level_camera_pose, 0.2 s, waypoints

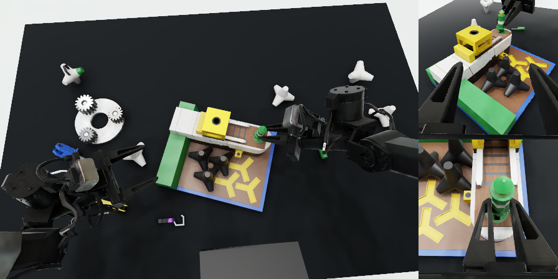R 130 566 196, -85 49 22, 24 -1 97, 16. L -128 498 107, 89 9 44, 44 3 -90, 63. Camera 677, 0 95 30, 100 0 0
R533642299415549522524499597016 L468624277589509544544503410063

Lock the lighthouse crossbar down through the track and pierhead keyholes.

R532643299415548522524498597000
